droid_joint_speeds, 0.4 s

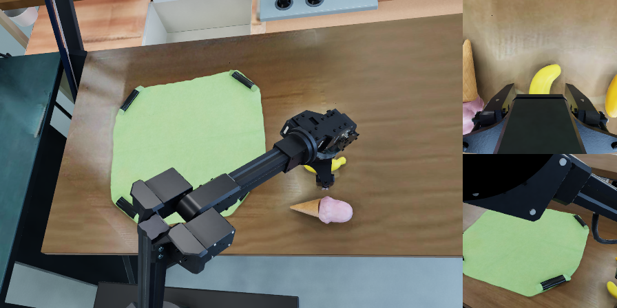R joints -41 28 2 10 62 -141, 294 -227 16, 7 8 -99, 99 8 7, 56. Camera -1 -250 715, 40 23 -89, 10 -97 -21

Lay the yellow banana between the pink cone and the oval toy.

[-0.02, -0.05, -0.14, -0.02, 0.18, 0.02, 0.01]
